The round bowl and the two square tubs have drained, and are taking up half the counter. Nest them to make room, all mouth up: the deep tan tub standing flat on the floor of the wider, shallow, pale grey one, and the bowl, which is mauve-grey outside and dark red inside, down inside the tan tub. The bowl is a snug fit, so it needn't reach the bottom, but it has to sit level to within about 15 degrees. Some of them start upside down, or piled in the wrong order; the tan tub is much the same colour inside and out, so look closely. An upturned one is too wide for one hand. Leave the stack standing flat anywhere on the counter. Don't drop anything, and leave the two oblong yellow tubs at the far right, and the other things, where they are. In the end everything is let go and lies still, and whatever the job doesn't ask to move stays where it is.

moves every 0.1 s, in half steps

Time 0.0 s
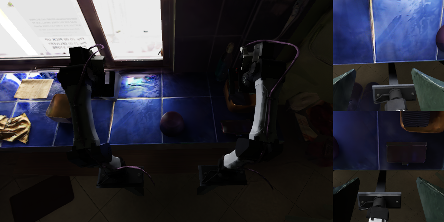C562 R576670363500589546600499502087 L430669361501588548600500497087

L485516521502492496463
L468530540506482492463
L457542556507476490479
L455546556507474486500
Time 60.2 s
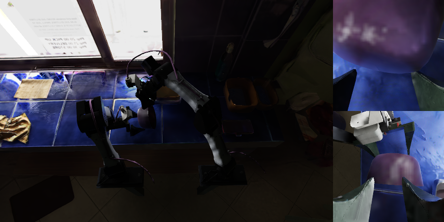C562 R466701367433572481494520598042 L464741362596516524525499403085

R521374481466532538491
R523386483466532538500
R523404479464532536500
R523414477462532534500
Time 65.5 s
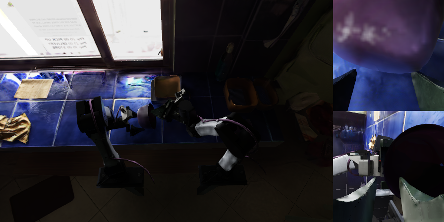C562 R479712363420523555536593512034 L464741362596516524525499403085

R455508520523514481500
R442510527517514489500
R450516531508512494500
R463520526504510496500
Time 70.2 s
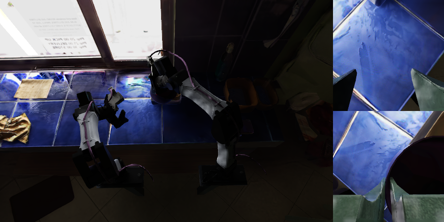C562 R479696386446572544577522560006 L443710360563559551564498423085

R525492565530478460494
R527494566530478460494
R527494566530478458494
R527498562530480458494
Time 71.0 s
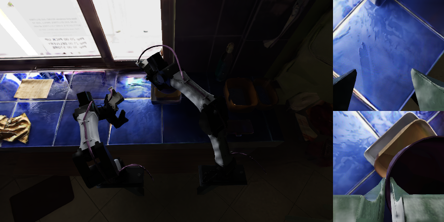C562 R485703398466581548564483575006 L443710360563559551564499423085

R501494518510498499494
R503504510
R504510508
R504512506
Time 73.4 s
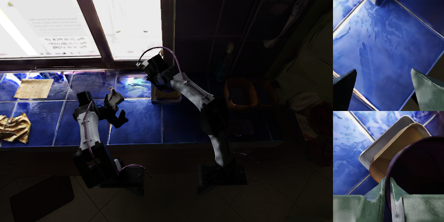C562 R485706400466579550563480575006 L443710360563559551564499423085

hold
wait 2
R498514504
R495528510
R498554508
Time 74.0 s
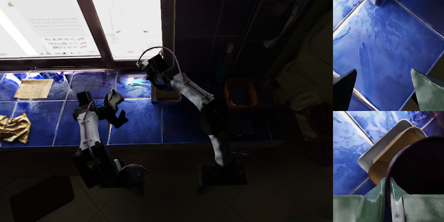C562 R484706401464577552564479574006 L443710360563559551564499423085

R500574502
R504574494492500494494
R502566494494500496494
R500560496
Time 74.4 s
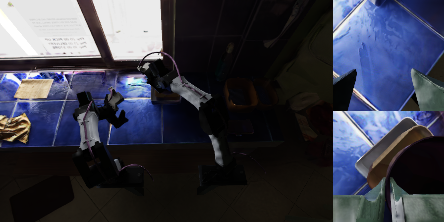C562 R484714402464577553564479574006 L443710360563559551564499423085

R502560494494500496494
R504552492494500496494
R502542496494498496494
R502542494494498496494
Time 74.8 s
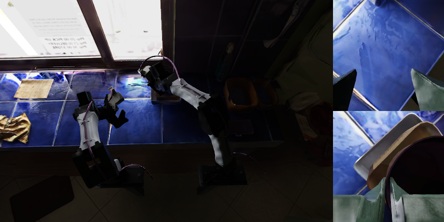C562 R485718401465577552564479574006 L443710360563559551564499423085

R500542496494500496494
R500548494494500496494
R500550496494500496494
R502552494492500496494
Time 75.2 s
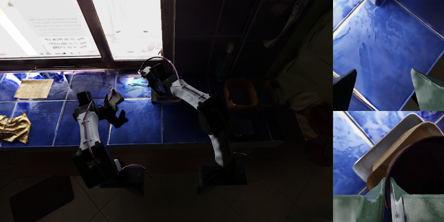C562 R485719402464577553564479574006 L443710360563559551564499423085

R502546494492500496494
R502542494492500496494
R502542494492500496494
R500540494492500496494
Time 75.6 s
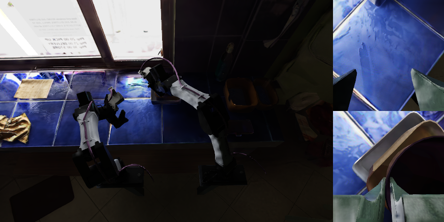C562 R485720401464577553564479574006 L443710360563559551564499423085

R500538494494500496494
R500532496494500496494
R500524496
R500512498
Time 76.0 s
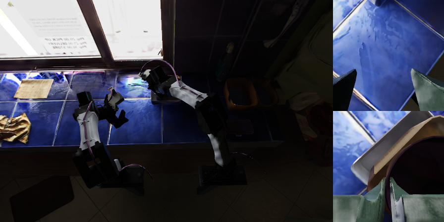C562 R485725401466579551563479575006 L443710360563559551564499423085

hold
hold
hold
R498498500500500500514
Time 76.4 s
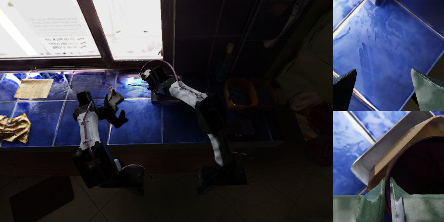C562 R485725401466579551563479575007 L443710360563559551564499423085

R498498500500500500510
R498498500500500500508
hold
hold
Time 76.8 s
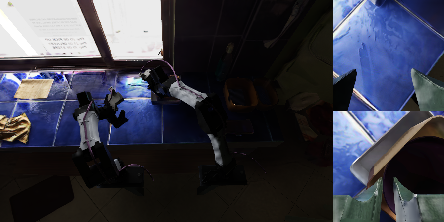C562 R485725401466579551563479575016 L443710360563559551564499423085

hold
R496468498
R496438496
R496394496
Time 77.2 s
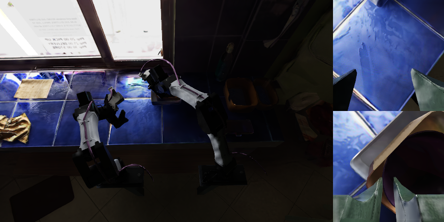C562 R487722399469583547562480576016 L443710360563559551564499423085

R494360496510500507500
R513352473512500509500
R533352448515500511500
R524378457515500513500
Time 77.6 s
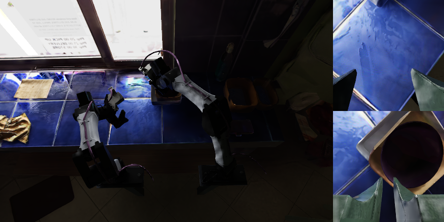C562 R490706394469582548563480575016 L443710360563559551564499423085

R513418473511500511500
R503468486506500504500
R501496490
R501498490
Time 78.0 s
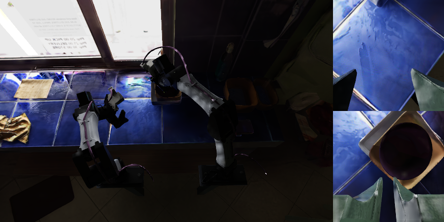C562 R491699393466579551563479575016 L443710360563559551564499423085

R500496492
R498492494
R498486496
R500486498
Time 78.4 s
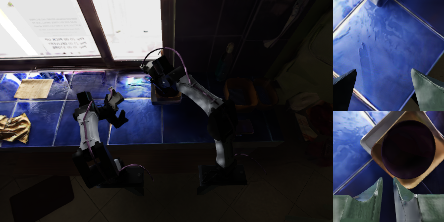C562 R491701392467580549562479575016 L443710360563559551564499423085

R502486500
R500486502
R500490502
hold
